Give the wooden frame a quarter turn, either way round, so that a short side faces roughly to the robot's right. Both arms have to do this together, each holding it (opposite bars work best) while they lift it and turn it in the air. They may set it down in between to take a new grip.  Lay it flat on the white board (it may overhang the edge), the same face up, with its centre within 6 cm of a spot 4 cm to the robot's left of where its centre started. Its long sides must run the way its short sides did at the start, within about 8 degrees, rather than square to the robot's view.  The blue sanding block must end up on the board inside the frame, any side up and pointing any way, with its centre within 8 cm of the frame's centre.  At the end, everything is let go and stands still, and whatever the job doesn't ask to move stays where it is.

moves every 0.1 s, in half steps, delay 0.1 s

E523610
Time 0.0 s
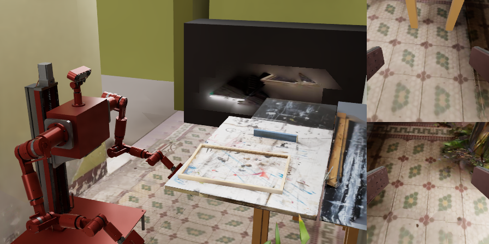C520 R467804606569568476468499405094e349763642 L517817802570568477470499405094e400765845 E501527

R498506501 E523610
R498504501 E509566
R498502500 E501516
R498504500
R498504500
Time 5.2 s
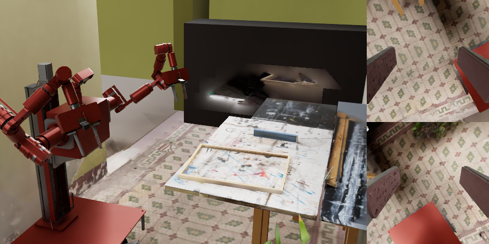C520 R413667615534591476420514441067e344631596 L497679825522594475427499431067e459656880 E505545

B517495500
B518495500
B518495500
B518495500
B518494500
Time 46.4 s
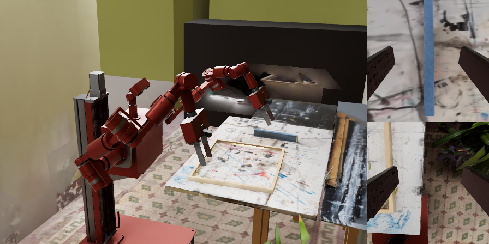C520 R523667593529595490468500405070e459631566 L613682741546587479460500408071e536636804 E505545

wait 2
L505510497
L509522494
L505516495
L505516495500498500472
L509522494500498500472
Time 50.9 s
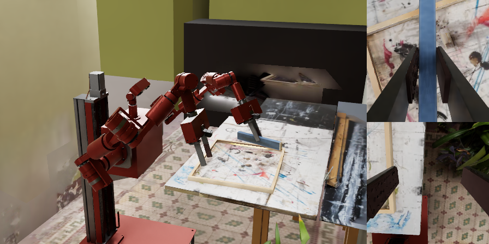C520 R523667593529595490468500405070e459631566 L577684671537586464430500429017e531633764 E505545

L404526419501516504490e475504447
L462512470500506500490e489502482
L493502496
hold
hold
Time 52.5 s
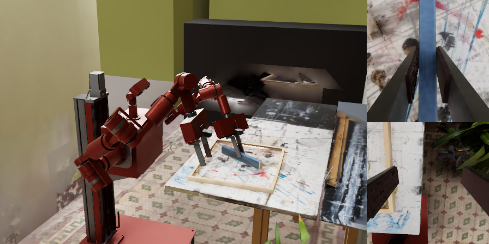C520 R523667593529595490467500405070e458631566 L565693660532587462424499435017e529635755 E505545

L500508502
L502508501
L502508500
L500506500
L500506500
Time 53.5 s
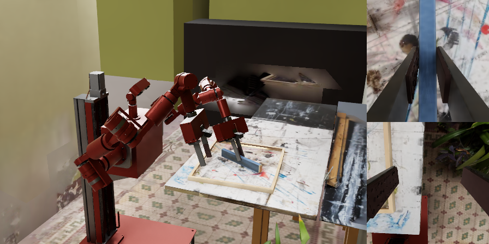C520 R523667593529595490467500405070e458631566 L565697660532587462424499435017e530636755 E505545

L500506500
hold
hold
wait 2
L500502500500500500531
L500500500500500500531
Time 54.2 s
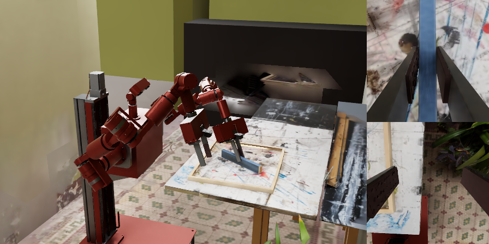C520 R523667593529595490467500405070e458631566 L565698660532587462424499435026e530637755 E505545

L500500500500500500521
hold
hold
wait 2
L499486504
L496472507
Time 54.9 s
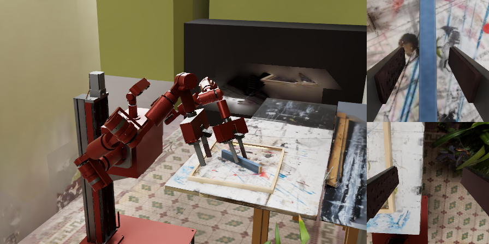C520 R523667593529595490467500405070e458631566 L565697660532587462425499434047e529636756 E505545

L493452512500500500540
L490434519500500500540
L497428538500500500530
L505430552500500498511
L509434570
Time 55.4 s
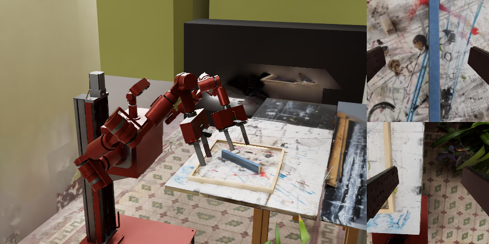C520 R523667593529595490467500405070e458631566 L565681668533586462425499434093e527630762 E505545

L513434583
L513438585
L511442586
L508456564
L505468544
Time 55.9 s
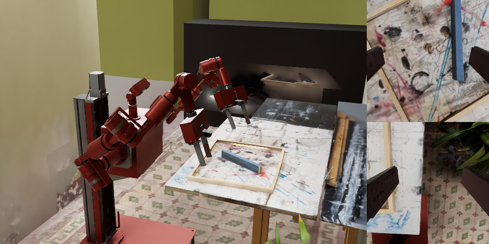C520 R523667593529595490467500405070e458631566 L568665690533586462425499434093e527625777 E505545

L503484520
L501496506
hold
hold
hold
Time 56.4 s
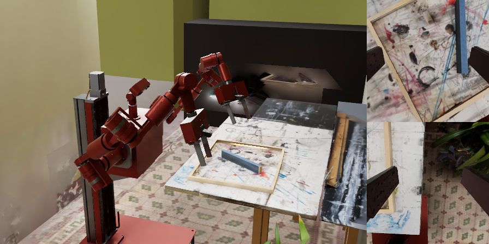C520 R523667593529595490467500405070e458631566 L568663693533586462425499434093e527625781 E505545

hold
hold
hold
hold
hold
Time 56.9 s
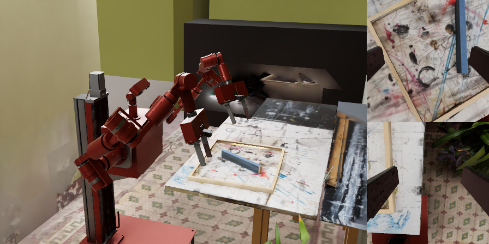C520 R523667593529595490467500405070e458631566 L568663693533586462425499434093e527625781 E505545

hold
hold
hold
hold
hold
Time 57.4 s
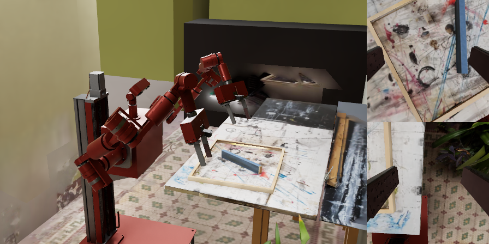C520 R523667593529595490467500405070e458631566 L568663693533586462425499434093e527625781 E505545

done
